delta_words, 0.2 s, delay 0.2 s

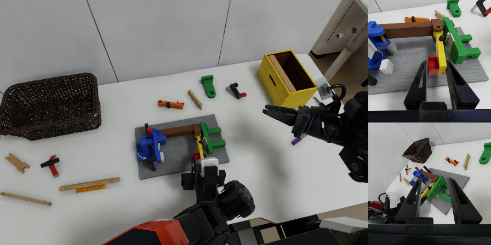R 209 460 306, -87 15 48, 47 57 67, 39. L 41 604 238, -13 32 94, 99 8 11, 26. Camera 671, 0 86 51, 100 0 0

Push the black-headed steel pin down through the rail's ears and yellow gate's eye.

R right 84 down 30 away 38 tipaway 4 cw 12 tipright 12 close 13 L up 10 near 29 tipleft 1 open 8
